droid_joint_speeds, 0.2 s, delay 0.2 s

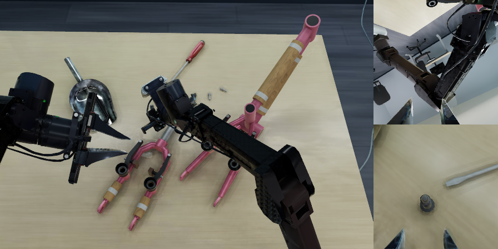R joints 37 130 105 -20 2 0, 486 69 69, 55 42 -72, 60 -80 0, 35. L joints -8 84 87 -77 63 -73, 264 117 295, 1 -90 -43, 85 -22 48, 27. Camera -11 -6 849, 50 0 -86, 0 -100 0

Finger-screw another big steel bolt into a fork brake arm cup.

[0.00, 0.38, 0.40, 0.00, 0.00, 0.00, 0.66, 0.00, 0.00, 0.00, 0.00, 0.00, 0.00, 0.68]
